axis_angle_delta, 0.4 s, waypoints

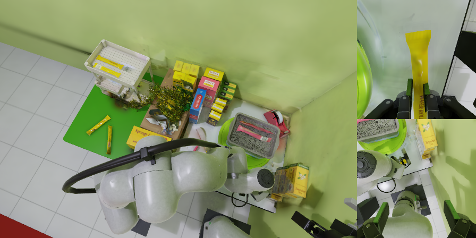R 149 -369 506, 25 -7 -97, -26 -96 0, 91. L 255 -257 73, 0 0 -100, -99 -15 0, 20. Camera 107 26 1134, 33 12 -93, 34 -94 0

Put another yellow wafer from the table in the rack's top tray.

right position: 0.0 0.0 0.0; rotation: -0.12 0.99 -0.11 0.1
left position: 6.2 14.8 7.7; rotation: 0.03 -0.57 -0.82 3.6; gripper: 2.0
